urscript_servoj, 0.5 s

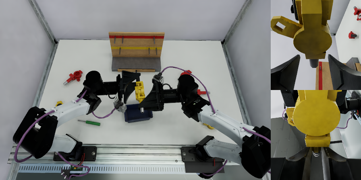R joints 36 64 35 22 -56 88, 138 -6 269, -4 100 -8, -7 -8 -99, 17. L joints -31 76 34 46 57 82, 263 7 259, 5 -100 3, -9 -3 -100, 60. Camera -174 16 938, 50 0 -87, 1 -100 0
servoj([0.6254, 1.1191, 0.6109, 0.3825, -0.9786, 1.5409]) # right
rq_move(208) # right
servoj([-0.5347, 1.3330, 0.5942, 0.8014, 0.9873, 1.4363]) # left
rq_move(87) # left

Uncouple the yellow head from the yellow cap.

servoj([0.6254, 1.1191, 0.6109, 0.3809, -0.9786, 1.5408]) # right
rq_move(255) # right
servoj([-0.5348, 1.3521, 0.5949, 0.8279, 0.9675, 1.4305]) # left
rq_move(86) # left
